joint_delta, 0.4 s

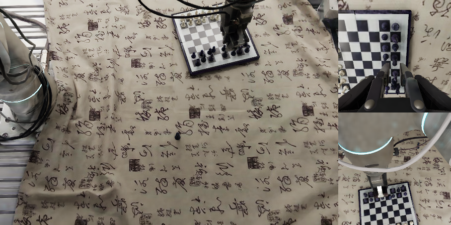R joints 20 -24 7 121 -5 54 16, 517 146 73, 0 0 -100, 24 -97 0, 17. Camera 357 -353 836, -1 37 -93, 100 -1 -1

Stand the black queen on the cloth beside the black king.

R503480495506496527503501
